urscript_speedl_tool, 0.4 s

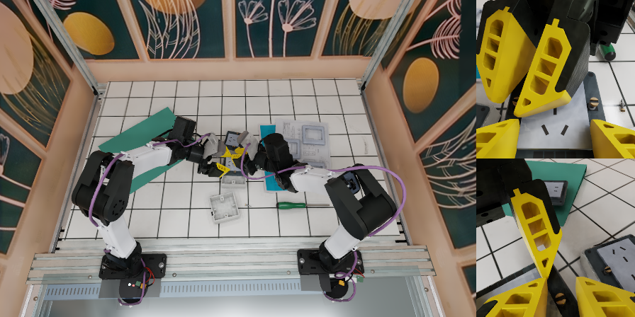R -9 824 474, -78 41 46, 52 4 85, 20. L -41 828 445, 89 45 -5, -4 -3 -100, 50. Camera 933, 0 87 49, 100 0 0

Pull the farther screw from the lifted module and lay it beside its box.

speedl(in_tool([-0.003, 0.003, 0.001, -0.02, 0.01, 0.00]), a=5) # right
rq_move(227) # right
speedl(in_tool([0.001, 0.001, 0.000, 0.00, 0.01, 0.00]), a=5) # left
rq_move(133) # left
